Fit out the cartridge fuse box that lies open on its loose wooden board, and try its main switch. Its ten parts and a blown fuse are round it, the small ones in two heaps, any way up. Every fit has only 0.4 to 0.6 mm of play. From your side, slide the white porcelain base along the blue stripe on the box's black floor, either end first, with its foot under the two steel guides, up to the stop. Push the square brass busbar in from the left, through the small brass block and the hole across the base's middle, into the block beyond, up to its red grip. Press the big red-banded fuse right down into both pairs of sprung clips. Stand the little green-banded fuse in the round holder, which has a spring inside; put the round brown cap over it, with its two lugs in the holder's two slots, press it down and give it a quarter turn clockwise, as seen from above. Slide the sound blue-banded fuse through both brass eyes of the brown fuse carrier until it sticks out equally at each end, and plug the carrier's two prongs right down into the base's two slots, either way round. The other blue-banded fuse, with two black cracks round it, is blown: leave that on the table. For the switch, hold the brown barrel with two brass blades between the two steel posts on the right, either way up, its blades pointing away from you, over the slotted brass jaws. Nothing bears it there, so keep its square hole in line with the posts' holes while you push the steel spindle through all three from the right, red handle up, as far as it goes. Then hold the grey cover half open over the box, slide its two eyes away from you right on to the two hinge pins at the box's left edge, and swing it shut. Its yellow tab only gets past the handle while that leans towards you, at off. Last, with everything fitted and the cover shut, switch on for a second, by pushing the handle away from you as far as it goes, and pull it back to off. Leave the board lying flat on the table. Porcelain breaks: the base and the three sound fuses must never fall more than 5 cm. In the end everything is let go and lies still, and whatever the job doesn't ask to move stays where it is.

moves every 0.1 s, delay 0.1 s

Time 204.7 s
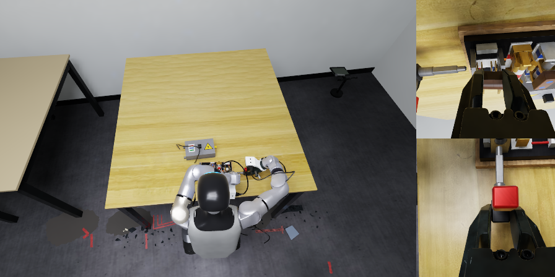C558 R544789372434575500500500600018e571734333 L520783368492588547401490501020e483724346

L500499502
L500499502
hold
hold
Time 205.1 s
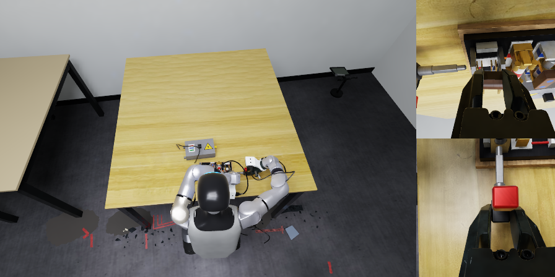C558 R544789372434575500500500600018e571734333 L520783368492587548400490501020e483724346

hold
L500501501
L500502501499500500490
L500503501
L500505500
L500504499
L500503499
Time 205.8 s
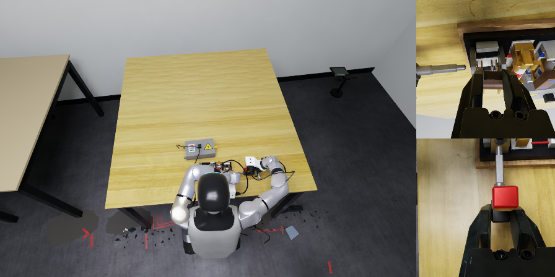C558 R544789372434575500500500600018e571734333 L520784369492587548400490501020e483724346

L501502499
L503502499
L504501499
L504501498
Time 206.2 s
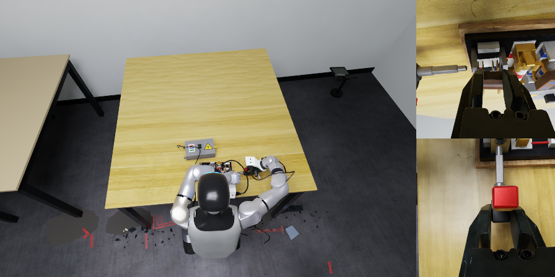C558 R544789372434575500500500600018e571734333 L521784369492587548400490501020e484725346

L502501498
L501501498
L501503498498500499490
L501505498498500498490
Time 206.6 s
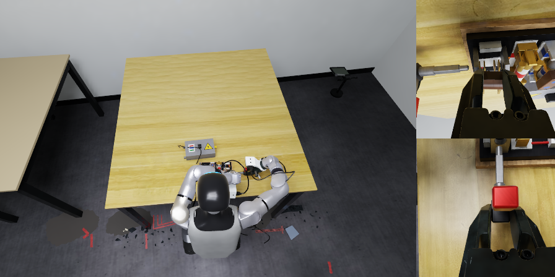C558 R544789372434575500500500600018e571734333 L521784369491587548401490501020e484725345

L501506498498500495490
L501506498499500493490
L501506498500501494490
L502506497500501497490
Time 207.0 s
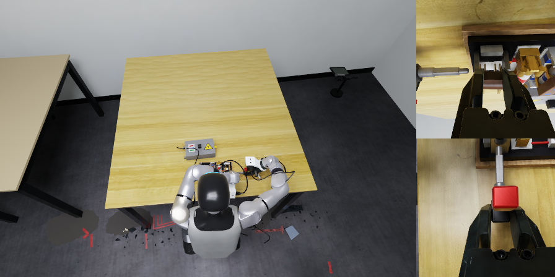C558 R544789372434575500500500600018e571734333 L521786369496588547400495500020e482726346

L501505498500501498490
L501505498499500498490
L501505498
L501505498499500498490
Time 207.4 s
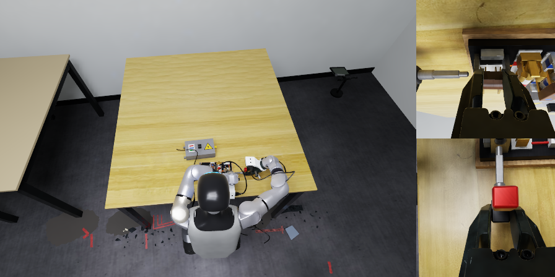C558 R544789372434575500500500600018e571734333 L521787369498588548400497500020e482727347

L501506498
L500507498499500497490
L500507498
L500507498
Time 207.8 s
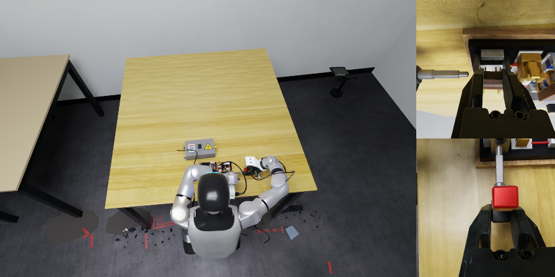C558 R544789372434575500500500600018e571734333 L521787369499588548400499500020e481727347

L500507498
L500506498
L501506498
L501506498
L500506498
L500506498
L500506498
L501506498
L501506498
L500506498
L500506498
L500500499499500501490
L499493499500500503490
L499491499500500505490
L499490497500499505490
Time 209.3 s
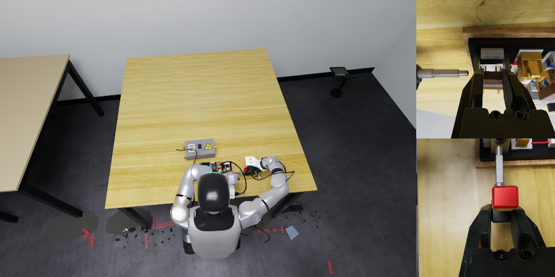C558 R544789372434575500500500600018e571734333 L521787370499587549400499501020e481726347

L498494496498499506490
L498495497498499505490
L499498497498500504490
L500499498
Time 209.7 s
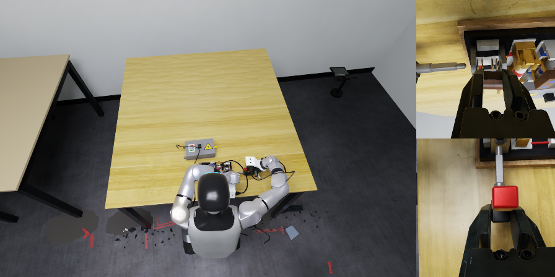C558 R544789372434575500500500600018e571734333 L520784370492587549400491500020e483724346

L501500498
L501500498
L501500497
L501500497
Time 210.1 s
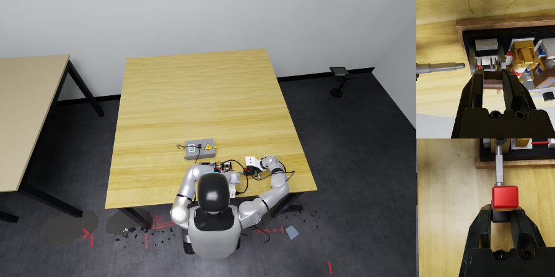C558 R544789372434575500500500600018e571734333 L520783370491587549401490500020e483724346

L501500498
hold
hold
hold
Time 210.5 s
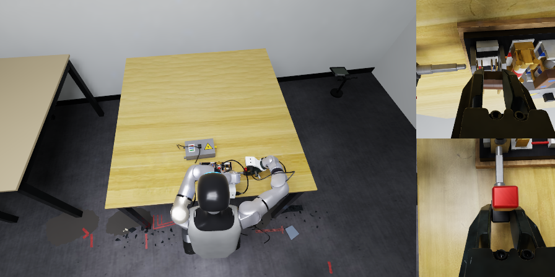C558 R544789372434575500500500600018e571734333 L520783369491587548400490500020e483724346

hold
L500501500
L500502500
L500503500499499500490
L499504500
L499504500
L499503500
L500502500
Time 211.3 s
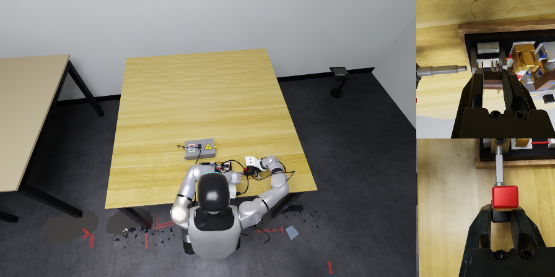C558 R544789372434575500500500600018e571734333 L520784369491588548400490500020e484725346

L501502500
L502502500
L503501500
L502501500
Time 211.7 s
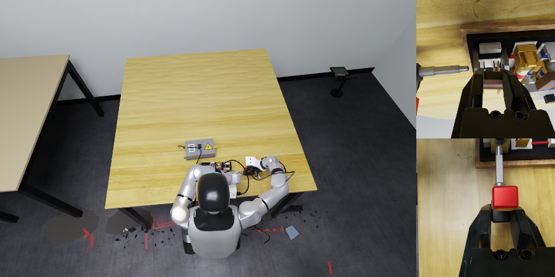C558 R544789372434575500500500600018e571734333 L521784369491587548400490500020e484725345

hold
L501503499499501498490
L501505499499501497490
L501506499499501495490
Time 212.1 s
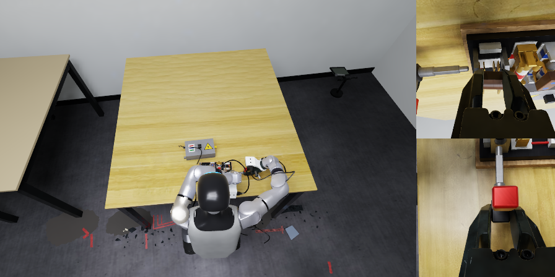C558 R544789372434575500500500600018e571734333 L521784369491588547401490499020e484725345

L501507500500501494490
L501506500501501494490
L501505500501501496490
L501505500501501497490
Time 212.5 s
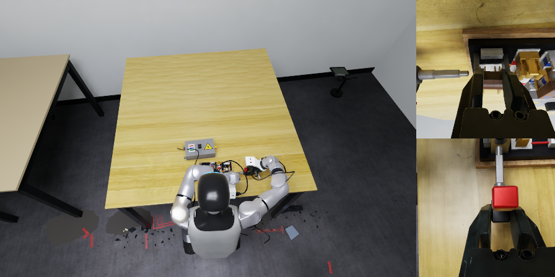C558 R544789372434575500500500600018e571734333 L521786369495588546400495499020e483726346

L501505500500501497490
L501505501500501497490
L500505500
L500505500
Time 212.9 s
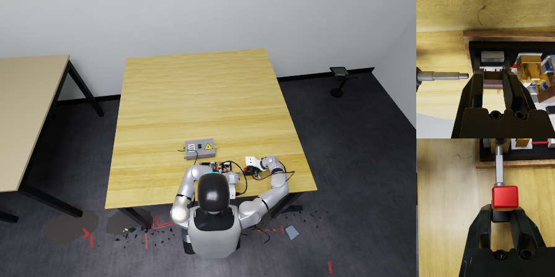C558 R544789372434575500500500600018e571734333 L521787369498589546400498499020e482727347

L500505501501501498490
L500504501
L500502500
hold
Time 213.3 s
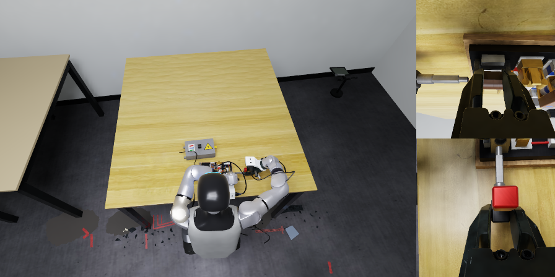C558 R544789372434575500500500600018e571734333 L521789369499588547400500499020e481728347

hold
hold
hold
hold
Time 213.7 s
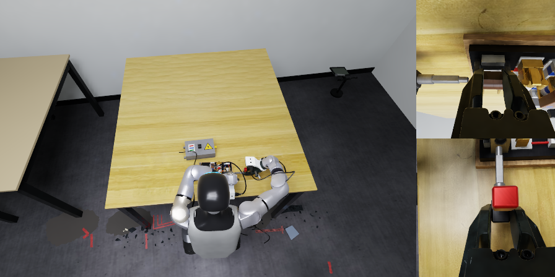C558 R544789372434575500500500600018e571734333 L521789369500588547400500500020e481728347

hold
R499500501
R497500501
R496500501
R494500501
R496501500
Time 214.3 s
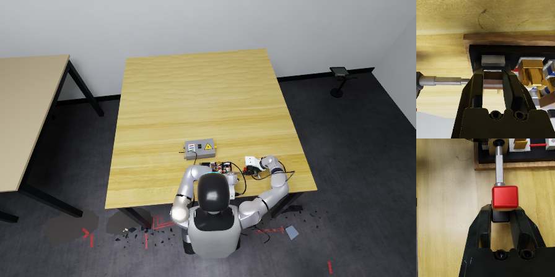C558 R544789372434575501500500600018e571734333 L521789369500588547400500500020e481728347

R497501500
R498502499
R499502499
R498501499
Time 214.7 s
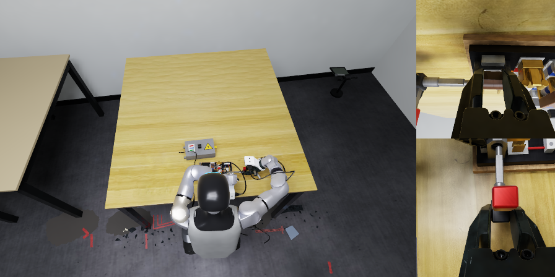C558 R543789372434575501501499600018e571734333 L521789369500588547400500500020e481728347

R497501499
R497501499
R498501500
R498501499
R498500500
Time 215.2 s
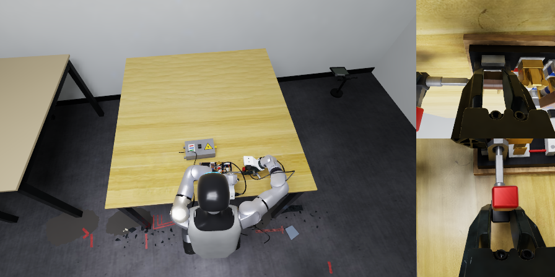C558 R542789372434575500500500600018e571734333 L521789369500588547400500500020e481728347

R497500499
R498501500
R497501499
R497501500
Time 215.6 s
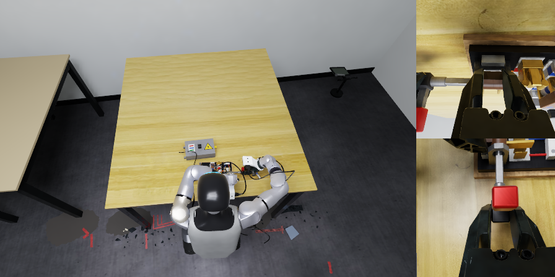C558 R541789372434575500500500600018e571733334 L521789369500588547400500500020e481728347

R498500499
hold
hold
hold
